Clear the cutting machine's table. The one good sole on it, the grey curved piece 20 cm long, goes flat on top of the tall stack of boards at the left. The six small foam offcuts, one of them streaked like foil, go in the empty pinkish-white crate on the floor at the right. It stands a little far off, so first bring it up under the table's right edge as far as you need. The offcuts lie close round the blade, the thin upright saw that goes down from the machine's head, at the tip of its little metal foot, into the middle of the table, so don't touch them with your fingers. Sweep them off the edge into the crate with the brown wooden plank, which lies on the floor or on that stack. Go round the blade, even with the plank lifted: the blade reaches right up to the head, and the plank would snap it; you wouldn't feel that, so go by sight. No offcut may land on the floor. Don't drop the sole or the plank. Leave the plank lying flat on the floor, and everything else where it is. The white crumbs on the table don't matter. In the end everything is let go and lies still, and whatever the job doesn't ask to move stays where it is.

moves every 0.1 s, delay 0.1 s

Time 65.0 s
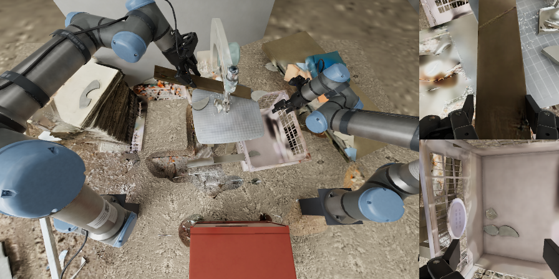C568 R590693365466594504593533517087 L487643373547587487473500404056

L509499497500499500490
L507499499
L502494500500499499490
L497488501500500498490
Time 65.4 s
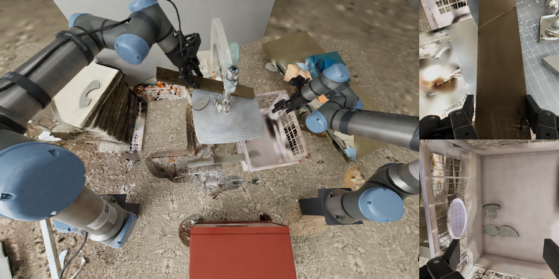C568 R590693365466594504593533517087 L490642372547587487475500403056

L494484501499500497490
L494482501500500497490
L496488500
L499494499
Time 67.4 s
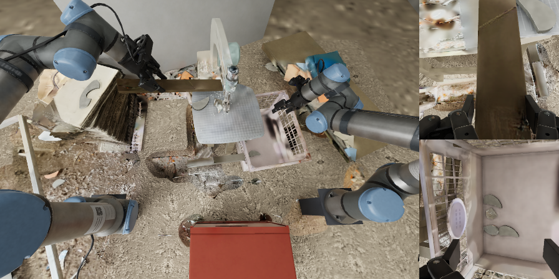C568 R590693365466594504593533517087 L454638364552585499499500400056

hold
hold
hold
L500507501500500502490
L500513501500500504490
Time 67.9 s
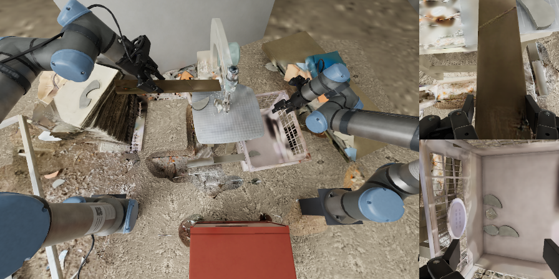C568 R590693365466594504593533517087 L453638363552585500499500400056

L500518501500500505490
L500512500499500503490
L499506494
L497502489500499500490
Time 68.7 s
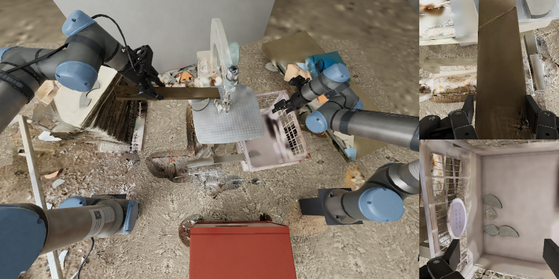C568 R590693365466594504593533517087 L452642358548588500500500400056

L497500488500498500490
L497500486500497500490
L497500487500497500490
L497501485500496500490
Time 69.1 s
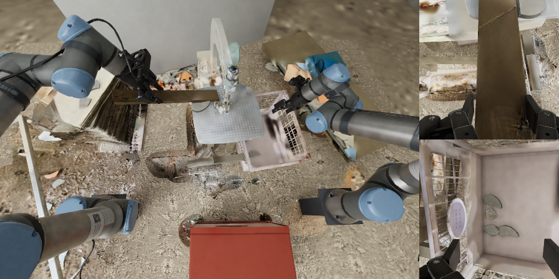C568 R590693365466594504593533517087 L452642354548588501503500400056

L497500484500496501490
L498500489500497501490
L498500489500497500490
L498500488500496500490
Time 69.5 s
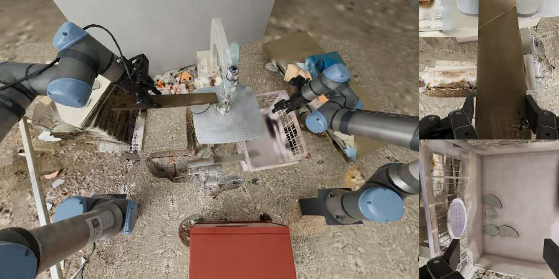C568 R590693365466594504593533517087 L451642349548588503507500400056

L498500483500495500490
L499500486500496500490
L499501486500496500490
L499500486500495500490
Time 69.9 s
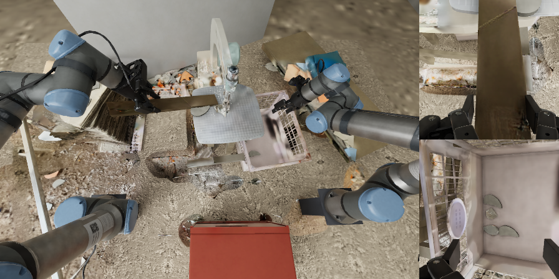C568 R590693365466594504593533517087 L450643344548588505512500401056

L499500484500494500490
L500500486500495500490
L500500486500495500490
L500500485500495500490
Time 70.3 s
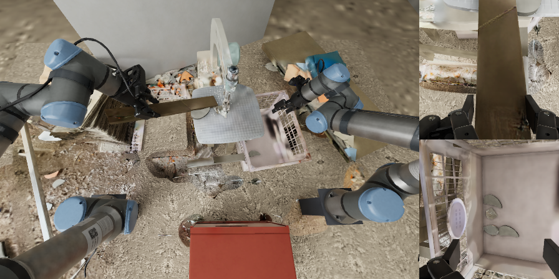C568 R590693365466594504593533517087 L450642338547588508518500402056

L500500483500494500490
L501500486500495500490
L501500486500494500490
L502500486500494500490
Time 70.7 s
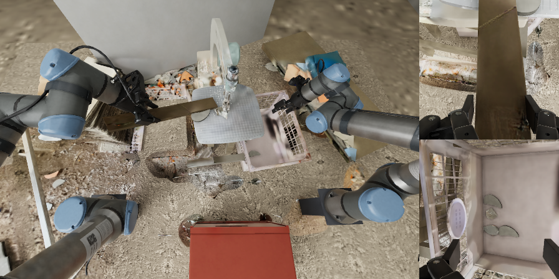C568 R590693365466594504593533517087 L450642333547588511524500403056

L502500484500493500490
L502500486500495501490
L502501486500494501490
L502501486500494500490
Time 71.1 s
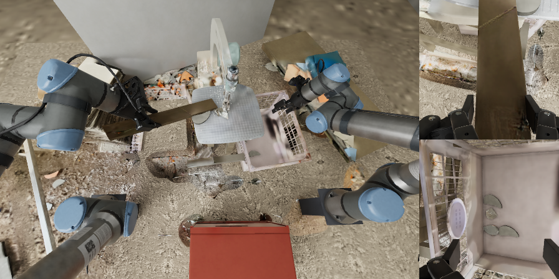C568 R590693365466594504593533517087 L451642328546588515531500405056

L503500484500493500490
L502500486500494500490
L504500486500494500490
L504501486500494500490
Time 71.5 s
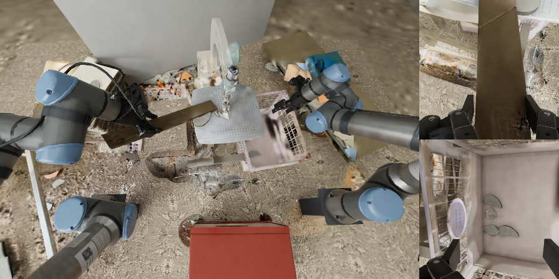C568 R590693365466594504593533517087 L452642322544588518539500408056

L505500484500493500490
L503500487500494500490
L504500487500494500490
L505500487500494500490
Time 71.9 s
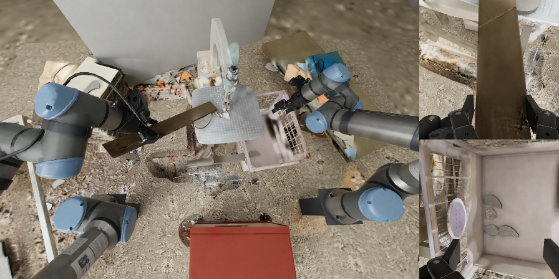C568 R590693365466594504593533517087 L453642317543588522546500411056

L506500484500493500490
L505500487500493500490
L505501487500493500490
L506501487500493500490
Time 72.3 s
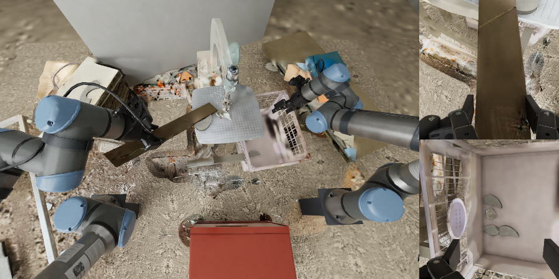C568 R590693365466594504593533517087 L455642312541588525553500415056

L507500486500493500490
L506500488500494500490
L506500488500494500490
L507501487500494500490
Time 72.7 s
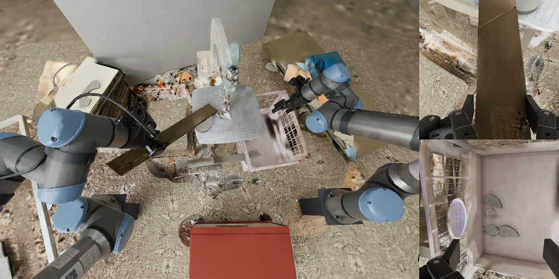C568 R590693365466594504593533517087 L457642307539588528559500419056

L509500486500493500490
L507500488500493501490
L508501489500493501490
L508501489500493500490
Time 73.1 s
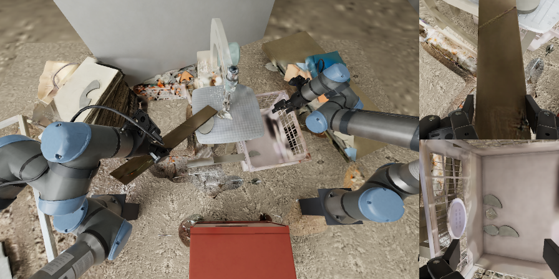C568 R590693365466594504593533517087 L460642302536588531566500425056

L510500488500493500490
L508500489500494500490
L509500489500494500490
L510499490501493500490
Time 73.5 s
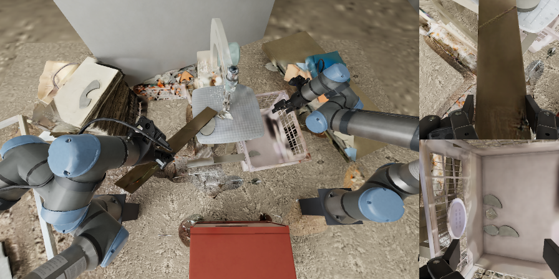C568 R590693365466594504593533517087 L463643298533588534571500430056

L511500489500493500490
L510500491500493500490
L509499492500494500490
L509499493500495500490
